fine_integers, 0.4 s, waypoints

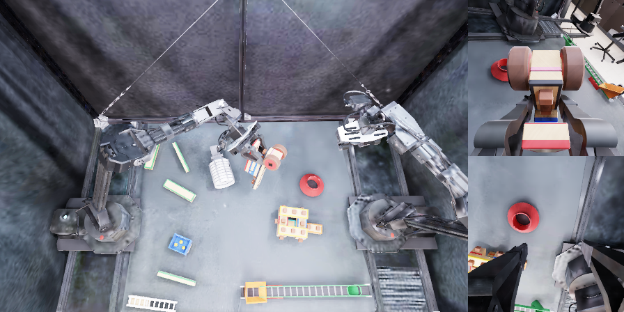R 202 -333 235, 8 5 -100, 17 -98 -4, 59. L 175 -66 195, -60 -63 -48, -80 48 37, 31. Camera -188 18 1056, 40 2 -92, 0 -100 -2
20154,-33289,23501,-30812,-2604,-1313,5887,17458,-6586,19491,12090,-16930,2320,3098

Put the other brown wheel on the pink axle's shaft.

19258,-39764,23113,-30929,-5562,30,5940,15638,-6403,20787,9600,-19374,3477,0
